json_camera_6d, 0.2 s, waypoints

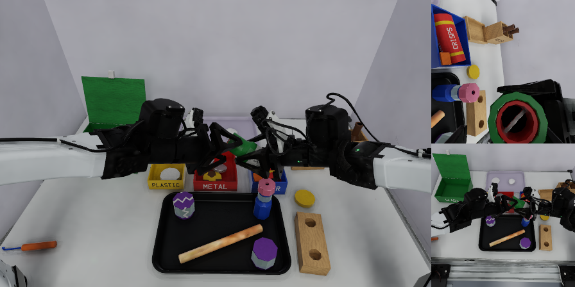R 66 21 619, -89 1 46, -38 56 -74, 54. L 29 15 607, 83 3 56, 47 -57 -67, 65. Camera 677, 1 -75 -66
{"right": {"position": [0.066, 0.021, 0.619], "rotation": [0.267, 0.827, 0.495, -0.376, 0.562, -0.737], "gripper": 0.054}, "left": {"position": [0.029, 0.015, 0.607], "rotation": [-0.301, -0.822, 0.483, 0.473, -0.569, -0.673], "gripper": 0.065}}

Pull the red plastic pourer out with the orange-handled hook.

{"right": {"position": [0.066, 0.021, 0.619], "rotation": [0.267, 0.827, 0.495, -0.376, 0.562, -0.736], "gripper": 0.013}, "left": {"position": [-0.021, 0.028, 0.592], "rotation": [-0.170, -0.885, 0.433, 0.564, -0.447, -0.694], "gripper": 0.064}}
